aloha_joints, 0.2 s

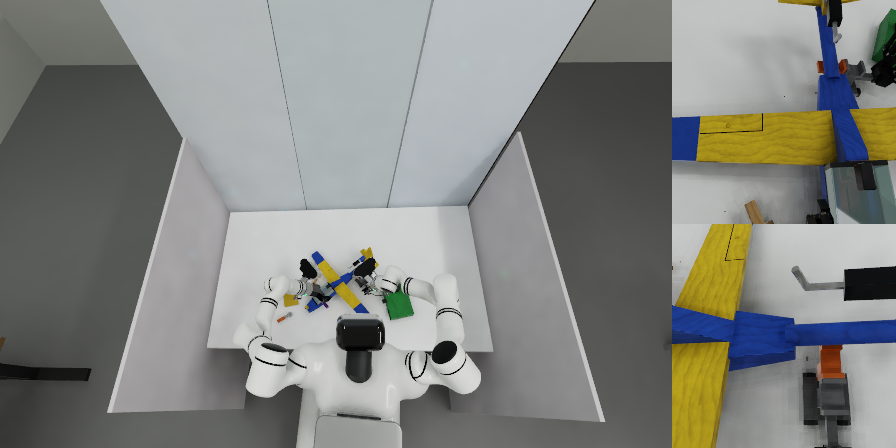R joints 55 102 -157 -60 55 42 30, 364 -72 35, 21 15 -97, 60 -80 0, 13. L joints -25 -110 100 59 119 61 -130, 336 115 48, 12 -49 -86, -79 -57 22, 44. Camera -90 41 1522, 46 2 -89, 0 -100 -2
[-0.443, -1.917, 1.751, 1.024, 2.070, 1.070, -2.263, 0.71, 0.955, 1.781, -2.749, -1.053, 0.964, 0.734, 0.516, 0.21]

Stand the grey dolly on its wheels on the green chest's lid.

[-0.443, -1.917, 1.751, 1.024, 2.070, 1.070, -2.263, 0.00, 0.923, 1.764, -2.730, -1.093, 0.922, 0.753, 0.530, 0.00]
